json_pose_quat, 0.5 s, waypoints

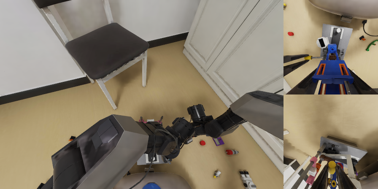R 350 -129 220, 9 53 -84, -93 -25 -26, 14. L 311 -32 288, 30 6 -95, -22 97 -1, 44. Camera 230 40 823, 51 0 -86, -1 -100 0
{"right": {"position": [0.350, -0.129, 0.220], "rotation": [0.252, -0.780, 0.560, 0.121], "gripper": 0.014}, "left": {"position": [0.311, -0.032, 0.288], "rotation": [0.155, -0.111, 0.982, 0.013], "gripper": 0.044}}

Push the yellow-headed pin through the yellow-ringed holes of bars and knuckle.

{"right": {"position": [0.350, -0.129, 0.219], "rotation": [0.251, -0.780, 0.560, 0.122], "gripper": 0.000}, "left": {"position": [0.319, -0.030, 0.286], "rotation": [0.140, -0.107, 0.984, 0.013], "gripper": 0.028}}
